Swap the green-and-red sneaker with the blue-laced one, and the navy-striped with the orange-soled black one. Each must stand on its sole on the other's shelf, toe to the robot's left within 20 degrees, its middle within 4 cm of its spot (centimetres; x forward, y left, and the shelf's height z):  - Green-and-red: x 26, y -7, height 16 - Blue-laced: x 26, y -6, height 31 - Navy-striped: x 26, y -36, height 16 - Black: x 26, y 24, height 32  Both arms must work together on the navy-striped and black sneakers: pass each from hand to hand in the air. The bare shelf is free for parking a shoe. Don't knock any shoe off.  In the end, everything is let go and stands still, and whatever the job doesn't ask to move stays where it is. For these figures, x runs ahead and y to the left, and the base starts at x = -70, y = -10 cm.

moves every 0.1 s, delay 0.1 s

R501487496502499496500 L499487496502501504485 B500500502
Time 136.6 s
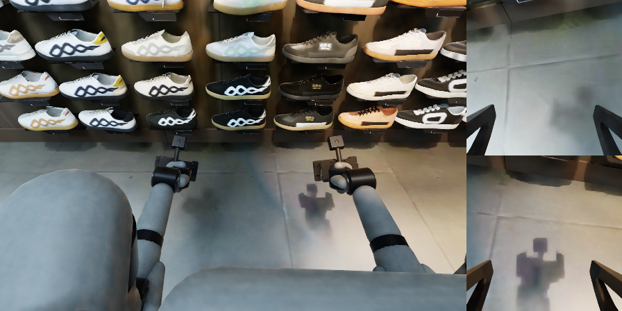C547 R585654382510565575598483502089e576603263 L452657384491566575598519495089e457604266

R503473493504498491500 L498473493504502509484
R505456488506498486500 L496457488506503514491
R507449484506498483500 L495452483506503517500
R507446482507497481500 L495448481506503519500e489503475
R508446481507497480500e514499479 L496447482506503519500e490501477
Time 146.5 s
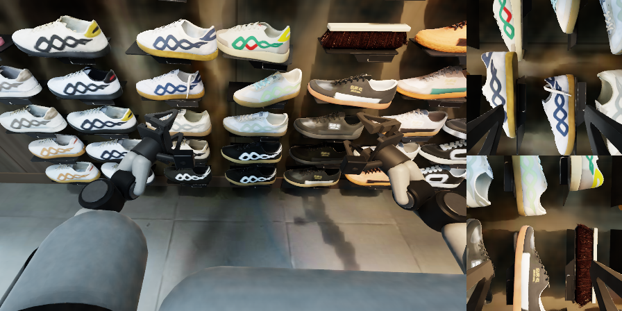C548 R571602366460501592500400501089e597602236 L460600368543500590500600500073e427601239

B518507501
B518507501
B518507502
B518507502
B518507502
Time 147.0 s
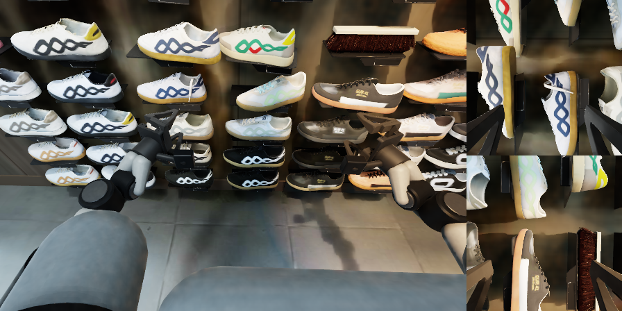C547 R575596363462501592500400501089e598596233 L464595367545500589500600500073e428596240

B518506501
B518506501
B519506501
B519507502
B519507502
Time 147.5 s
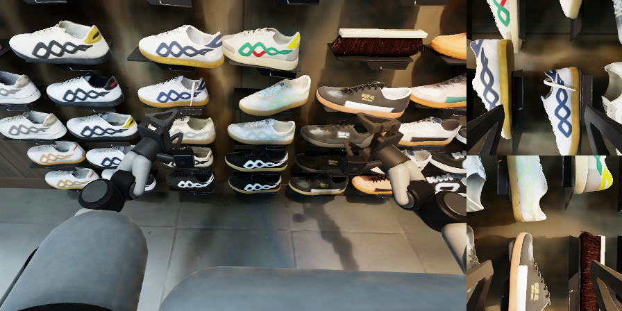C547 R574596363463501593500400501089e595596232 L463595369546500589500600500073e426595242

B518507501
B518507501
B518507501
B518507502
B518507502
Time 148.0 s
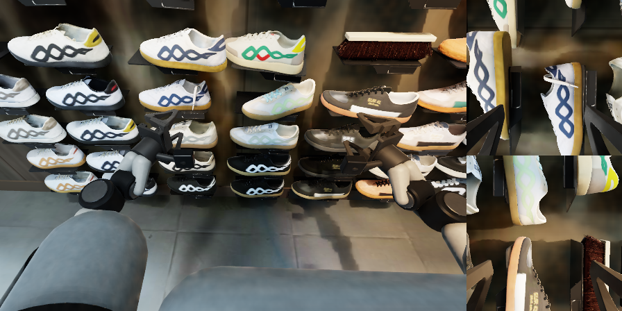C546 R574595367461501592500400501089e598596237 L463594371545500589500600500073e428595243

B514505501
B509503501
hold
hold
hold
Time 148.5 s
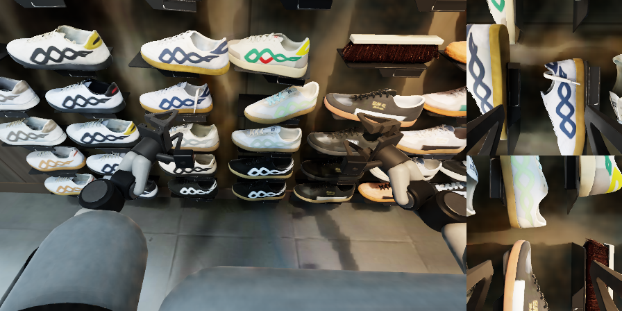C547 R576599364461501592500400501089e600600234 L465598368545500589500600500073e431599240

hold
R513502504500504498500 L507509502
R525503508500507496500 L514518504500499499500
R536505511500510495500 L518522505501497499500
R541504512501512494500 L517520506502496499500
R539502512501511494500 L517518507502496499500
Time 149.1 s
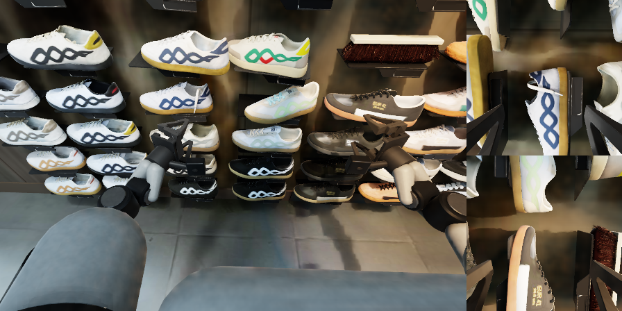C547 R584602366469504595496400502089e601599234 L472607368544502590500600498073e434601241

R539502511501511495500 L513515507502497499500
R541501512501512495500 L511512506502497500500
R540501512501512495500 L510511506502497500500
R540501511501511494500 L507504504e515508502
R541500511502511494500 L500498502e511506500
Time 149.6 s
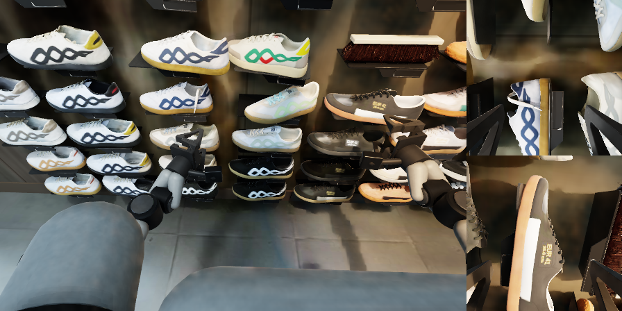C547 R602606371486508599487401506089e601599237 L479617370540501591500600499073e440605244

R541500511502511495500 L497495501
R539499511502511495500 L499497500
R535499510502510495500 L500498500
R529499509502509496500 L499498500
R522500507501507497500 L499498500
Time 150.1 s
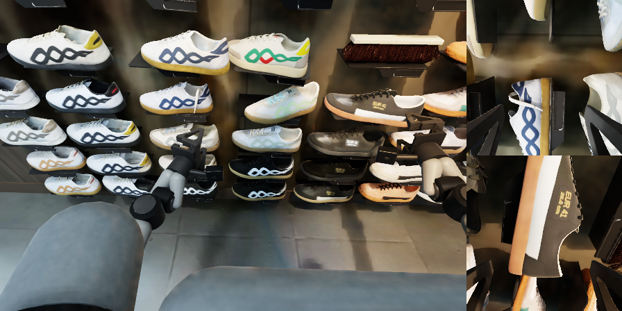C547 R621608375504508600479403509089e602598242 L479616371540499592501600500073e442607243

R513499504501504498500 L499498500e507503498
R512498504502503498500 Le508504498
R512499504502504499500
R513499503501504499500
R510498503501503499500
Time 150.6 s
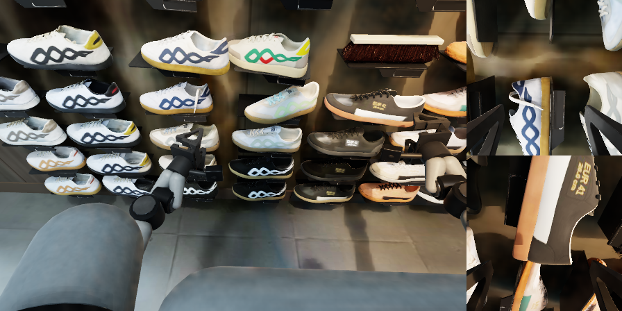C547 R628609377511508599476403510089e602597245 L479616371539499592501600500073e444608243

R509499503501503498500
R509499503501503498500
R508498502501503499500
R509498502502503499500 Le508503499
R506498501 Le507503499
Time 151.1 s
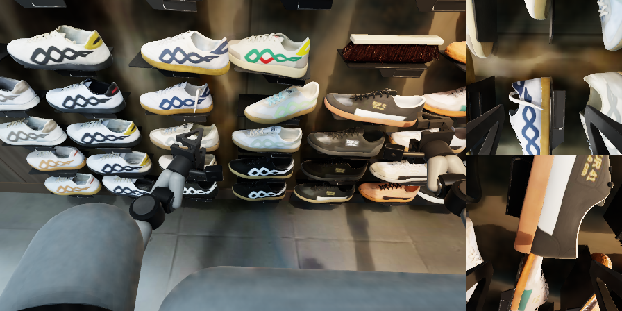C547 R631609378515508599474404512089e602597247 L479616371540499592501600500073e444608243

R503498501
R501497500
R501497500 L501498500
R501497500 L501498500
R501497500
R501498500
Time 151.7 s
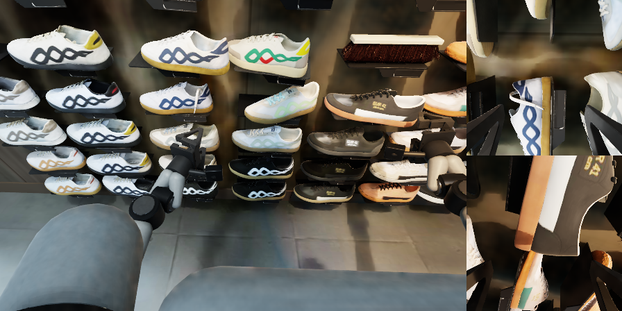C547 R632609378516507598474404511089e602597248 L479616371539499592501600501073e446609243

hold
hold
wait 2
R500499509
R500498518
R500496523
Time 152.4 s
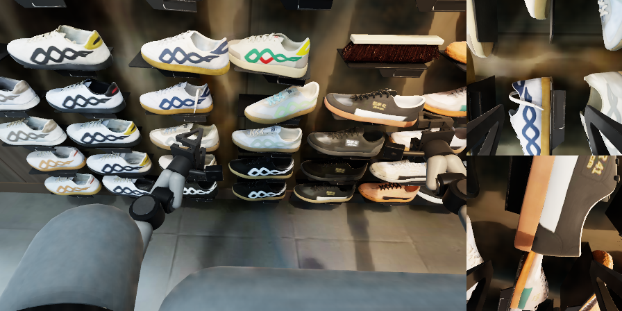C547 R633610380517507598474404511089e602597250 L479616371539499592501600500073e446609243

R502494522
R502496518
R499498511
R498498509
R498500509
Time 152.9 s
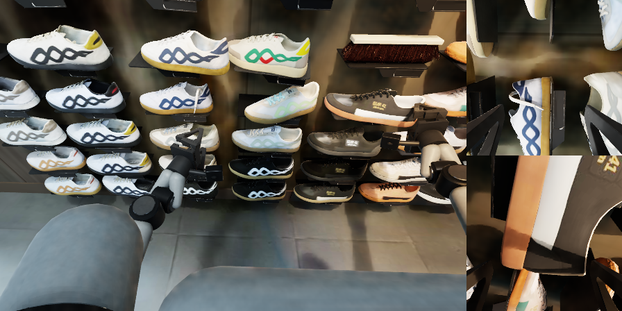C547 R635609388518506598474404511089e602594259 L479616371539499592501600500073e446609243

R498500509
R498499509
R498499508
R498499508
R497499506
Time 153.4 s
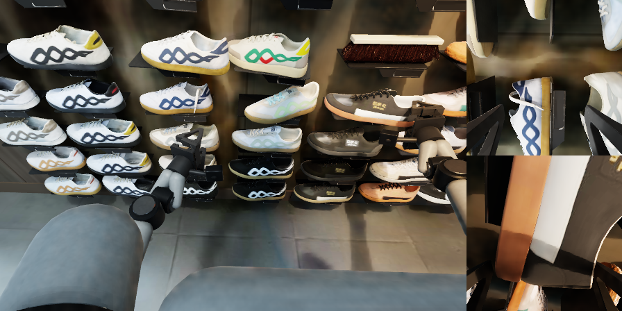C547 R635609392518506598474404511089e601592264 L479616371539499592501600500073e446609243

R498499503e495502503
R498500501e496503501
hold
hold
hold
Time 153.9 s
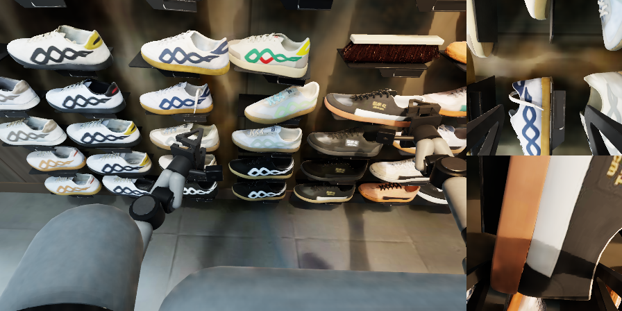C547 R634609393517506598474404510089e600593265 L479616371539499592501600500073e446609243

hold
hold
hold
hold
hold
R500500500499501500467
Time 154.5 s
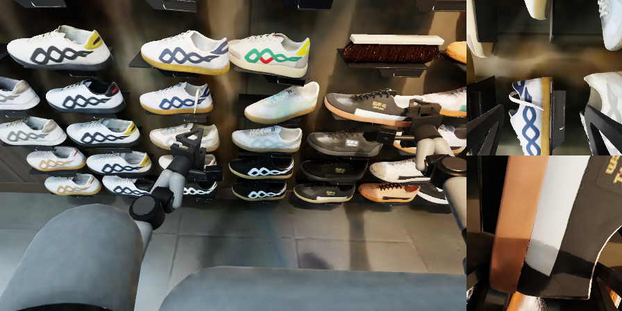C547 R634609393516506598474404510089e600593265 L479616371539499592501600500073e446609243

R500499500499501500467
R500499500500500500479
R499498500500500500479
R500498500500500500480
R499498501
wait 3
R500489497501500501490
R500479495501500502490
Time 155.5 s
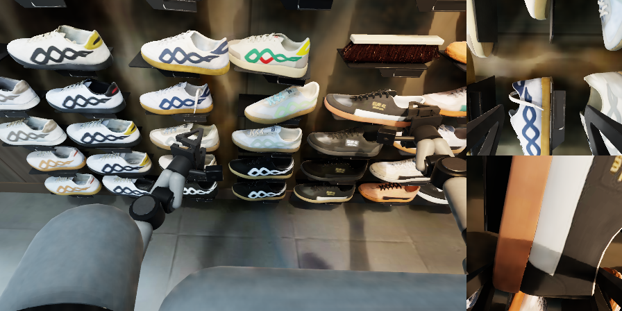C547 R634610393517508598475404512078e600593264 L479616371539499592501600500073e446609243

R501480481
R503483470
R503491472
R501500471
R501495467
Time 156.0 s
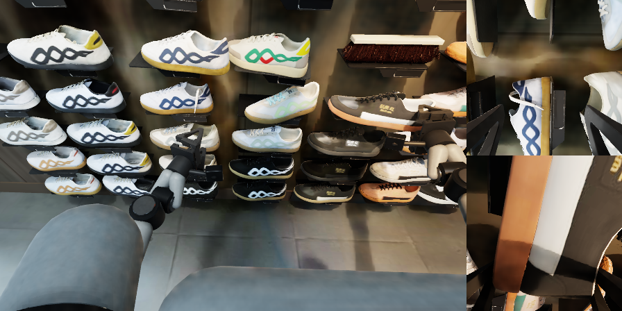C547 R634607382517509598476404513077e601597252 L479616371539499592501600500073e446609243

R502489470
R502478474502499500490
R500466475501497500490
R499446488502495499490
R498438503502494499490
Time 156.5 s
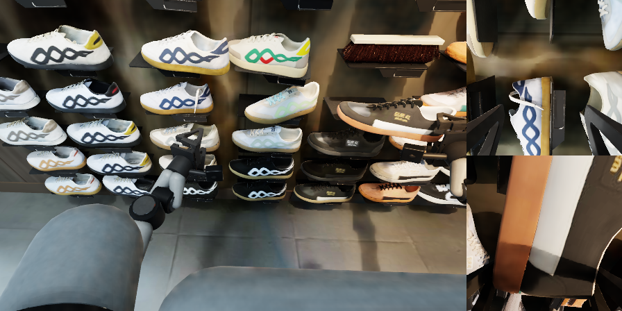C547 R635600368516509598477404513077e602598238 L479616371539499592501600500073e446609243

R497435510503494500490
R498429510504494499490
R498429510503494499490e519477515
R499431509503494499490e519475516
R499431509503495499490
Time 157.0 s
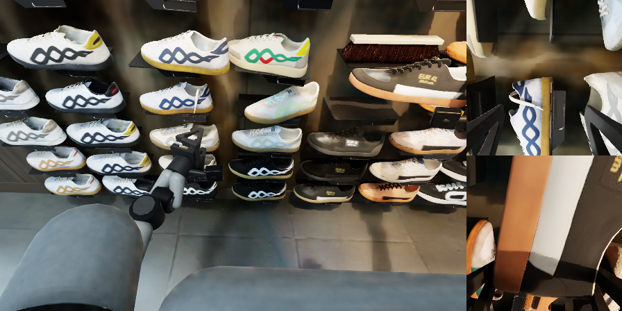C547 R635573371507509599477403511077e608591242 L479616371539499592501600500073e446609243

R501431509503495499490
R502431508503495499490
R503430508503495499490
R502429507503495499490
R502429507503495499490
